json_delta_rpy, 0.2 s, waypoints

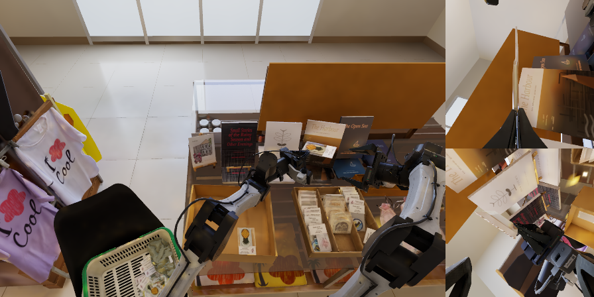R 402 -383 283, 66 58 -48, -73 35 -58, 93. L 489 -278 240, 41 -90 15, -15 -23 -96, 3. Camera -51 53 876, 67 -4 -74, -4 -100 2

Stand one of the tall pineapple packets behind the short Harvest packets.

{"right": {"position": {"x": -18.1, "y": 7.5, "z": 38.2}, "rotation": {"roll": 14.3, "pitch": 3.0, "yaw": -5.0}, "grip": 0.96}, "left": {"position": {"x": -15.0, "y": 16.3, "z": 46.2}, "rotation": {"roll": -7.3, "pitch": -13.9, "yaw": -2.0}, "grip": 0.00}}
